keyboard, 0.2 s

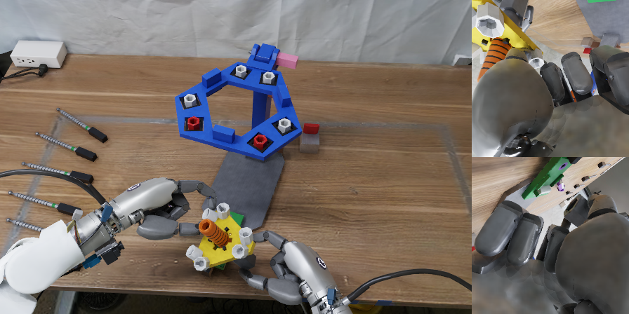R 25 741 332, -86 44 25, -22 12 -97, 35, tips -32 -144 235, -30 -192 238, -7 -141 131, 15 -145 126, 32 -144 124. L -42 654 377, 82 56 -7, 17 -13 98, 19, tips -46 147 235, -46 174 236, -18 134 146, 1 139 144, 16 150 121. Camera 853, 0 79 61, 100 -1 0

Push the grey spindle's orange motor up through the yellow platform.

R> x35 L> d2 f5 x19
